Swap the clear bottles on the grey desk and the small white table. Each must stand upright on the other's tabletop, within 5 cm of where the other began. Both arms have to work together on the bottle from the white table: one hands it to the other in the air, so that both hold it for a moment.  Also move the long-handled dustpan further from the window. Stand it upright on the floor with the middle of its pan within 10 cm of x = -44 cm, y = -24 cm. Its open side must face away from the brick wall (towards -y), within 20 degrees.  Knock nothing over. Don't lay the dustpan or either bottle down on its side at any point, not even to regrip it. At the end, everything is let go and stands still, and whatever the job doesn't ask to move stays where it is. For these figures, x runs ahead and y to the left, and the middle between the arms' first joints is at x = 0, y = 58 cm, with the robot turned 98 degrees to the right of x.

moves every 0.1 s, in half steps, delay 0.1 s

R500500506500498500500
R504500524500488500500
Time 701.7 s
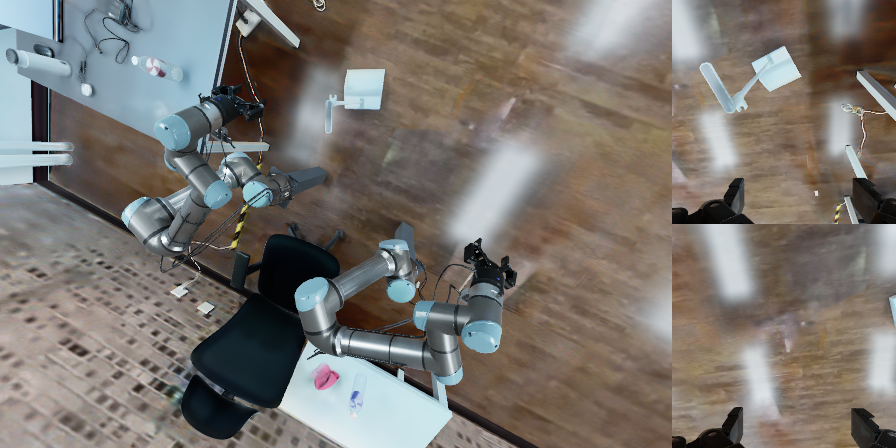C611 R565714178524589539415500552088 L379710291525587542413501550087

R506502552502474502500
R510506590504458504500
R509510630506440504500
R503520672510424506500
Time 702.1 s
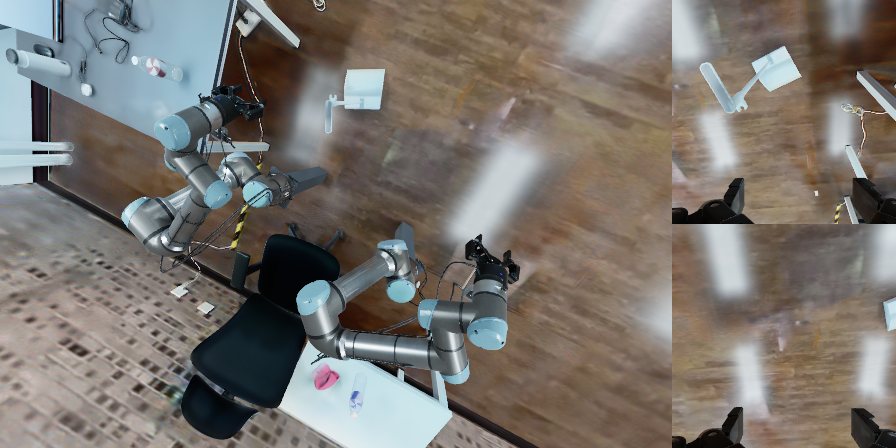C611 R565714184520589542410499544088 L379710291525587542413501550087

R491534712512410506500
R473552750516396508500
R471546702512418506500
R449562726516410506500
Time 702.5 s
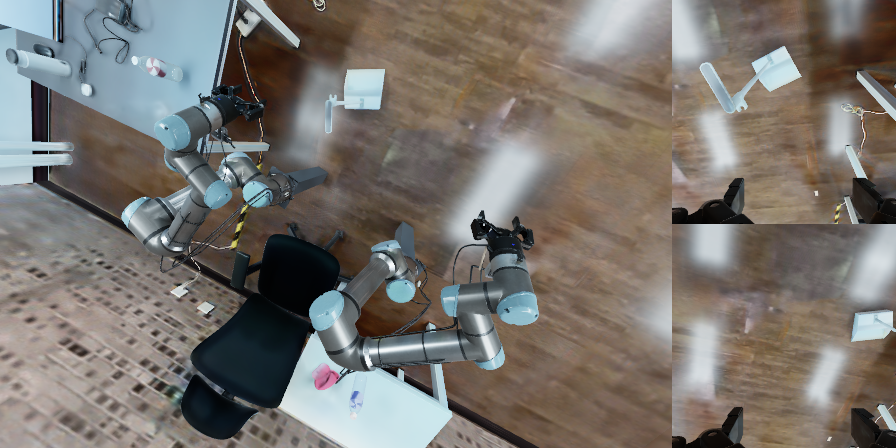C611 R565718207501587549401495510088 L379710291525587542413501550087

R417584750520402508500
R427572702516422506500
R391598732520410508500
R411576670516434506500
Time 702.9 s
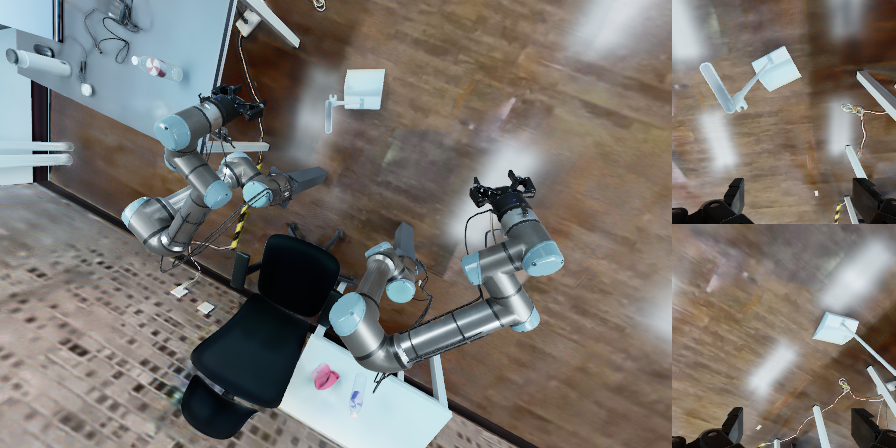C611 R558726234479583551404493472088 L379710291525587542413501550087

R371606703520422510500
R395582654516440508500
R345618687522426510500
R375594641516442508500
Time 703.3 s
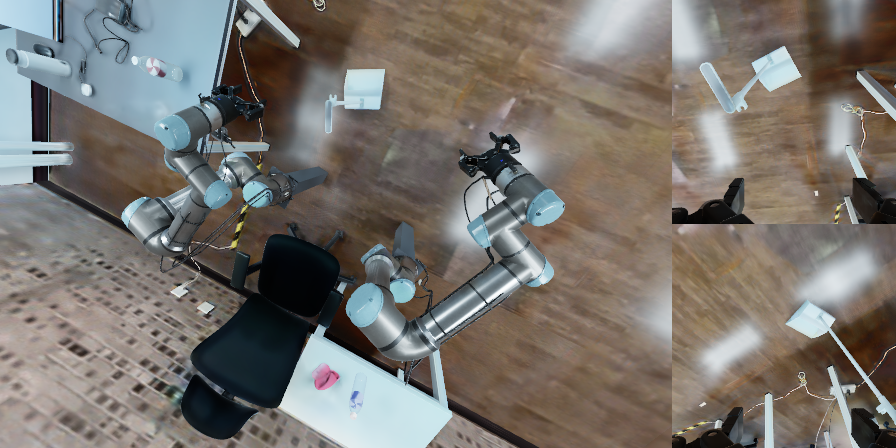C611 R545737256461578548417493444088 L379710291525587542413501550087

R321630667522428512500
R357604625516444510500
R301642645522432514500
R344612607518448510500
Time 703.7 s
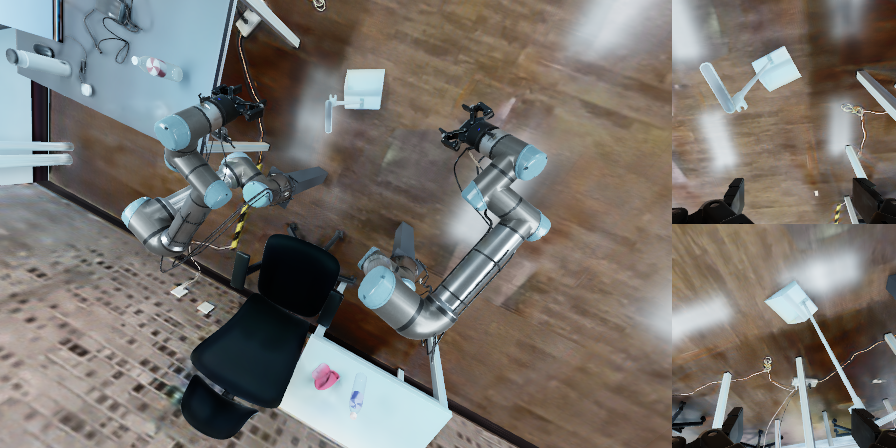C611 R527751275445573541436495424088 L379710291525587542413501550087

R288648621522436514500
R332616587518452512500
R280650593522440516500
R328618565518454512500
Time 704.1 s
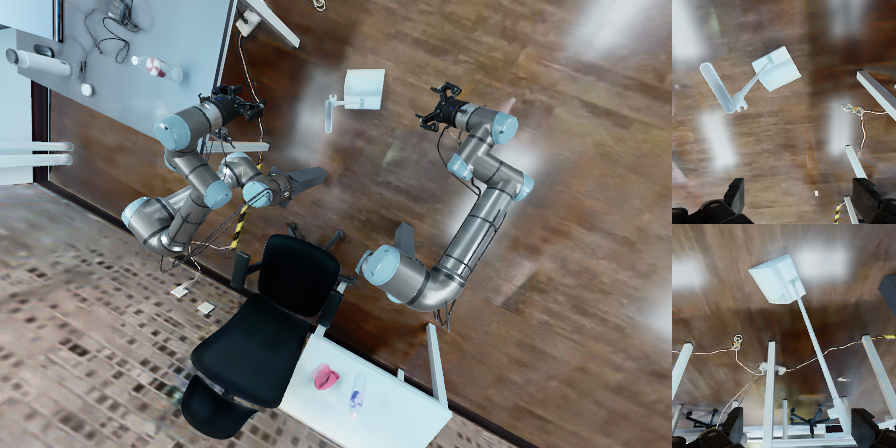C611 R505766288433567532456499410088 L379710291525587542413501550087

R282650563520446516500
R332616543516460512500
R292642537518452516500
R266660525520450518500
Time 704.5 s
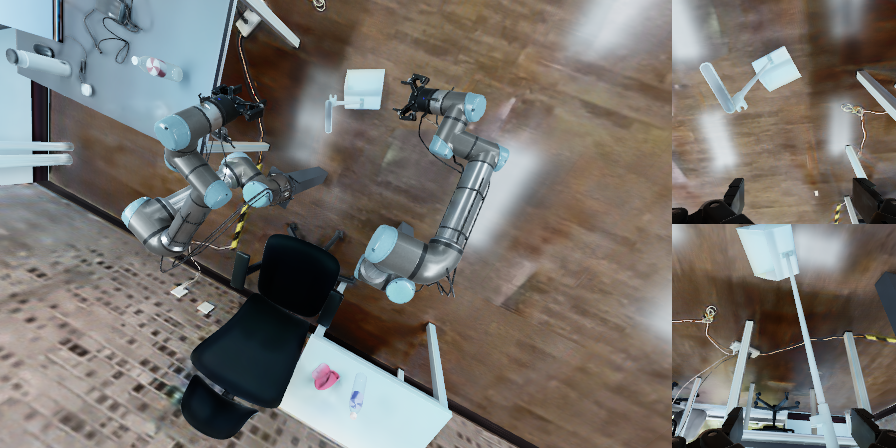C611 R481782296423560522476504403088 L379710291525587542413501550087

R308632515516458514500
R300638503518458516500
R312632493516462516500
R328622485514466514500
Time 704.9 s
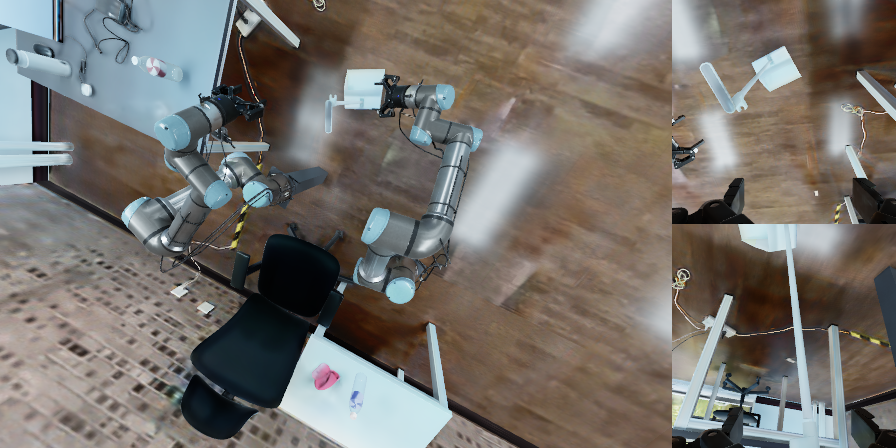C611 R457799298416554511494510401088 L379710291525587542413501550087

R362598485512474512500
R406566488508482508500
R444540492504490506500
R472522496502494502500
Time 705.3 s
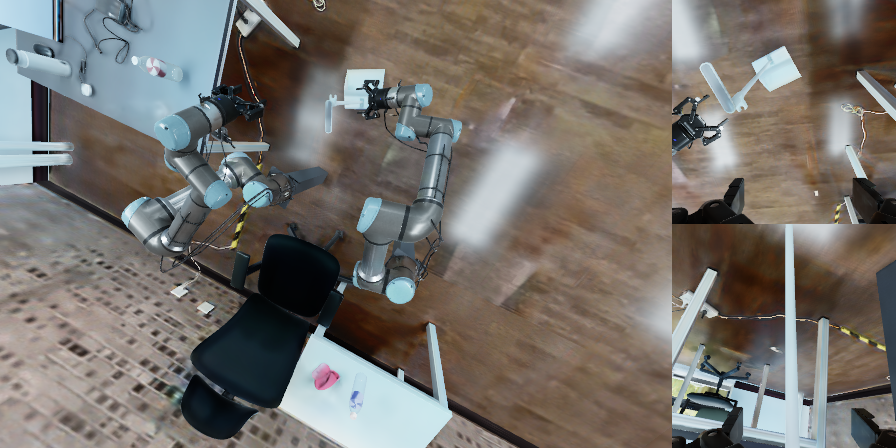C611 R439811297413549503505515401088 L379710291525587542413501550087

R486510498
R494506500
R498504500
hold
